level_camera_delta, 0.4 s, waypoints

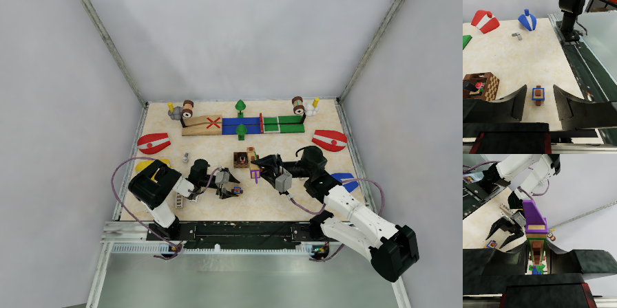R 57 692 332, -100 2 -4, -4 -82 57, 31. L -9 906 332, 98 17 -12, -13 0 -99, 60. Camera 972, -3 87 49, 100 4 0

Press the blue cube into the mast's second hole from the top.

R500500500500500500469 L501503503500498501499
